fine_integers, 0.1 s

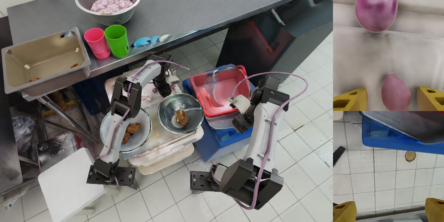R 211 -330 182, 15 -13 -98, 56 -80 19, 60. L 455 26 13, 4 -10 -99, -82 -58 3, 44. Camera -100 -28 840, 46 3 -88, 6 -100 0
21110,-33039,18156,28288,8981,1511,6028,45467,2592,1307,27231,-14091,1304,4389

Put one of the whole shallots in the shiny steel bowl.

21103,-33016,18152,28294,8981,1512,5976,45418,2361,1611,27340,-14109,1555,4424
